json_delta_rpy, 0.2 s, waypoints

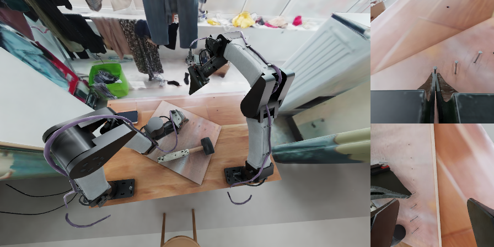R 429 -98 125, -7 71 -71, 68 -48 -55, 87. L 293 -54 43, 47 -88 -12, -88 -46 -5, 1. Camera 60 5 565, 38 -8 -92, -10 -99 5

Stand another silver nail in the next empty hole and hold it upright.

{"right": {"position": {"x": -0.1, "y": 0.0, "z": 0.5}, "rotation": {"roll": 0.0, "pitch": -0.3, "yaw": 0.0}}, "left": {"position": {"x": 0.0, "y": 0.0, "z": -4.0}, "rotation": {"roll": 0.0, "pitch": 0.3, "yaw": -0.1}, "grip": 0.00}}
